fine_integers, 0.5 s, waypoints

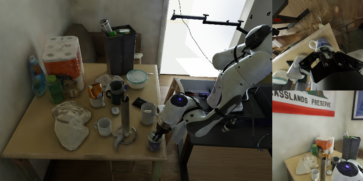R 420 322 77, 19 -12 -97, 52 85 -1, 26. Camera 529 982 1000, 1 -75 -66, -100 -3 2
42019,32239,7741,7926,28151,-1018,2569

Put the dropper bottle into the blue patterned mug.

42481,32246,7665,7527,28003,-857,0
